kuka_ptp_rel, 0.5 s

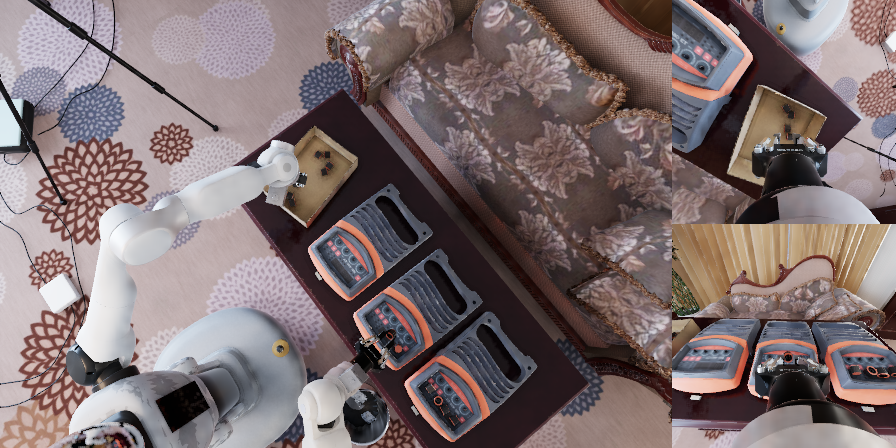R joints 18 39 -46 116 122 -26 68, 604 -138 130, 79 8 -61, 10 -100 0, 21. L joints 114 68 -40 -65 -31 -38 51, 622 379 79, 13 11 -99, -67 74 -1, 30. Camera 500 -24 1447, 11 16 -98, 84 -55 0

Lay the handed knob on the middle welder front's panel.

R: PTP_REL {A1 -2.90, A2 -0.32, A3 -1.75, A4 -1.13, A5 -4.56, A6 1.66, A7 -3.20}
R: GRIP(6.3)
L: PTP_REL {A1 0.50, A2 -2.27, A3 -3.75, A4 -0.08, A5 2.19, A6 1.22, A7 2.34}
L: GRIP(31.5)
